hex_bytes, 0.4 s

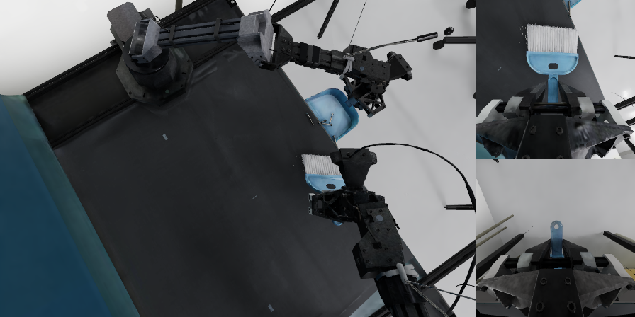R 369 842 340, 10 99 7, 53 1 -85, 22. L 235 688 19, 4 99 13, 100 -4 -2, 24. Camera 792, 0 98 18, 100 0 0

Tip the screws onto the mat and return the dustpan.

800800800800800800FFF77FA6B86283C8314A5FFF
